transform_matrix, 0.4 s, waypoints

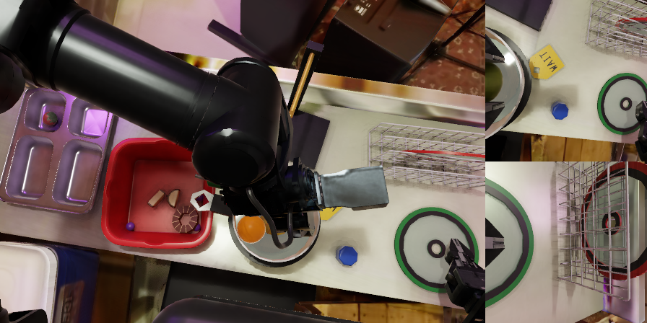R 247 -400 68, 72 1 -69, 2 -100 0, 0. L 252 -67 212, 2 -36 -93, -98 -21 6, 41. Camera 183 25 802, 22 4 -97, 17 -99 0
right matrix: 0.694 0.019 0.719 0.247 0.015 -1.000 0.012 -0.400 0.720 0.003 -0.694 0.068; gripper: 0.000
left matrix: 0.215 -0.976 0.021 0.252 -0.910 -0.208 -0.358 -0.067 0.354 0.058 -0.933 0.212; gripper: 0.041

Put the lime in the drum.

right matrix: 0.694 0.020 0.719 0.247 0.016 -1.000 0.013 -0.399 0.720 0.003 -0.694 0.068
left matrix: 0.220 -0.975 0.014 0.250 -0.911 -0.211 -0.355 -0.069 0.349 0.066 -0.935 0.168; gripper: 0.036
